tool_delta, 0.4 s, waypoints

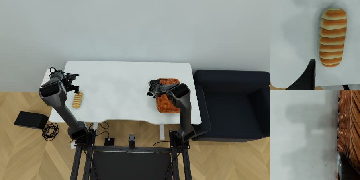R 194 1019 480, 26 95 20, 96 -26 -2, 13. L -454 954 467, 1 100 -2, 100 -1 -3, 85. Camera 1084, 1 89 46, 100 -2 0

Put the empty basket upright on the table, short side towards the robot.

R494502503499498500542 L500500500500500500501
